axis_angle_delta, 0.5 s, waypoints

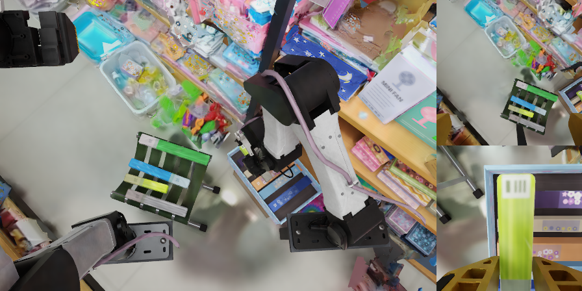R 213 -98 -204, 18 11 -98, 54 -84 0, 24. L 275 277 326, 52 1 -85, 0 -100 -1, 93. Camera -2 27 704, 28 -2 -96, -6 -100 0

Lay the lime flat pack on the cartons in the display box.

right position: 0.1 0.2 -4.0; rotation: 0.51 0.85 0.15 0.6; gripper: 1.9
left position: 0.0 0.0 0.0; rotation: 0.71 -0.64 0.30 0.1; gripper: 9.4
